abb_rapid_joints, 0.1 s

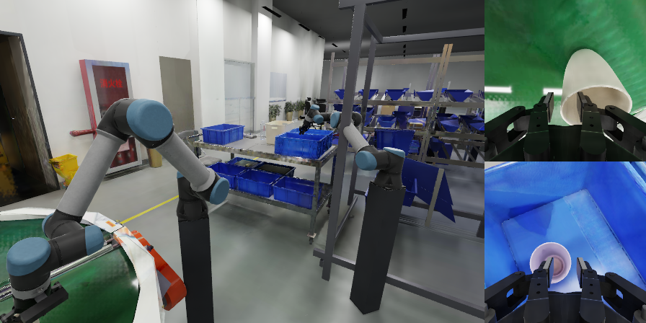R joints -188 -27 31 -120 -79 -22, 981 -556 222, 45 13 -88, 29 -96 0, 30. L joints -55 -50 104 -147 -115 -99, -383 1085 22, 31 29 -91, -69 73 0, 30. Camera -1053 665 646, 91 -27 -30, -29 -96 0
T_ROB_R: MoveAbsJ [-187.9,-27.0,30.9,-119.8,-78.7,-22.3], vmax, fine, tool0;
T_ROB_R: g_MoveTo 30.1;
T_ROB_L: MoveAbsJ [-54.7,-50.1,103.7,-147.2,-114.6,-98.9], vmax, fine, tool0;
T_ROB_L: g_MoveTo 29.7;

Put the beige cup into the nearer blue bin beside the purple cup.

T_ROB_R: g_MoveTo 29.9;
T_ROB_L: MoveAbsJ [-54.9,-49.7,103.8,-147.6,-114.5,-99.0], vmax, fine, tool0;
T_ROB_L: g_MoveTo 26.6;
